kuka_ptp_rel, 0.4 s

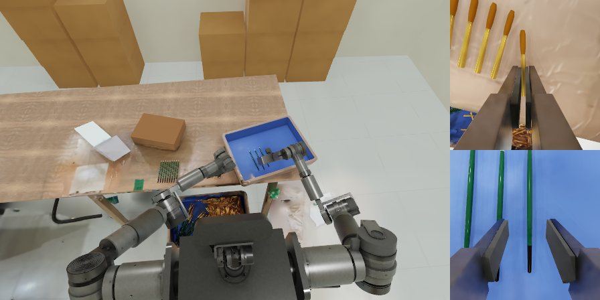R joints 141 -77 -115 -66 27 80 3, 650 -251 39, 48 13 -87, 26 -97 0, 31. L joints -136 -115 153 -40 -22 81 -75, 580 31 14, 17 5 -98, 28 -96 0, 3. Camera -116 14 1256, 57 -2 -82, -8 -100 -3

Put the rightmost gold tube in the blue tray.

R: PTP_REL {A1 2.85, A2 6.78, A3 4.48, A4 -4.77, A5 5.31, A6 7.91, A7 -4.14}
R: GRIP(29.4)
L: PTP_REL {A1 1.73, A2 7.04, A3 0.76, A4 -22.55, A5 1.74, A6 7.70, A7 7.64}
L: GRIP(0.0)
